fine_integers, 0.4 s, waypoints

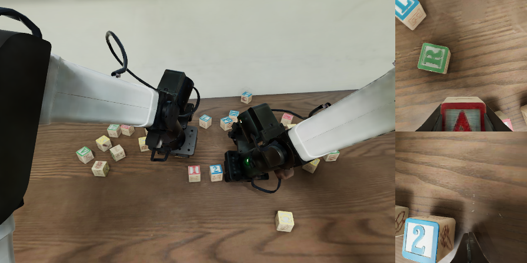R 382 -64 17, 45 35 -82, 17 -94 -31, 0. L 427 57 72, 49 -15 -86, -28 -96 1, 29. Camera -1 43 491, 76 -5 -65, -8 -100 -1
38195,-6398,1744,-27067,-1242,-6941,0,42671,5705,7171,29222,-4062,7980,2913

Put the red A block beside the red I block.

38256,-6421,1985,-26845,-1420,-6871,0,40490,7540,7723,29924,-1466,8741,1562
